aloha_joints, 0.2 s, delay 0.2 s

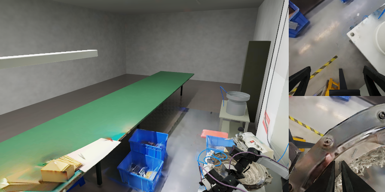R joints 33 106 126 -85 -17 -31, 311 29 73, 19 46 -87, 92 -39 -1, 10. L joints 13 73 91 -79 6 11, 274 273 64, 49 1 -87, -1 -100 -1, 90. Camera -324 991 990, 85 -42 -30, -45 -89 0
[0.218, 1.280, 1.581, -1.373, 0.100, 0.199, 1.00, 0.573, 1.850, 2.192, -1.479, -0.291, -0.533, 0.11]

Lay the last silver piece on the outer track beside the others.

[0.218, 1.280, 1.581, -1.373, 0.100, 0.199, 1.00, 0.539, 1.869, 2.385, -1.591, -0.328, -0.537, 0.11]
